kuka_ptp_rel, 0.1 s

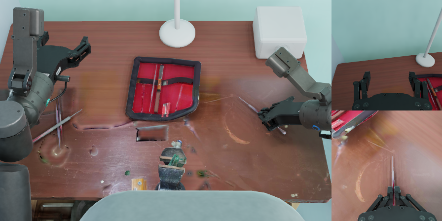R joints 68 56 -88 -93 70 33 8, 515 -168 29, 46 46 -76, 70 -71 -1, 5. L joints -10 10 -3 -116 -7 52 -9, 570 233 206, 95 -12 -29, -14 -99 -3, 72. Camera -1 4 857, 53 4 -84, 3 -100 -3

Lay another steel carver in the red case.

R: PTP_REL {A1 -0.16, A2 -2.71, A3 2.19, A4 -0.82, A5 6.46, A6 3.32, A7 -8.64}
R: GRIP(0.0)
